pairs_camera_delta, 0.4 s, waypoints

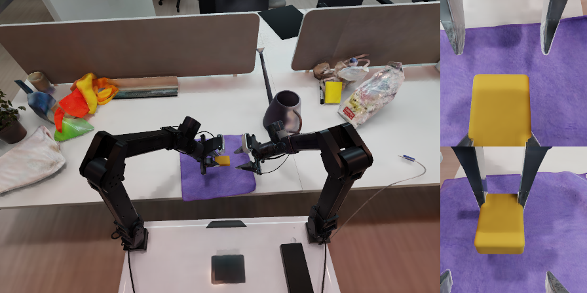R 70 52 903, -88 31 36, -4 -82 58, 68. L -11 56 902, 68 39 62, 5 82 -57, 33. Camera 847, -3 -57 -82

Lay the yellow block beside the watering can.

R: position x=-36 y=+0 z=-3 rotation rx=+0.4 ry=-0.3 rz=+0.2 grip=-1 | L: position x=+2 y=-2 z=-1 rotation rx=+0.5 ry=+0.4 rz=-0.2 grip=-33
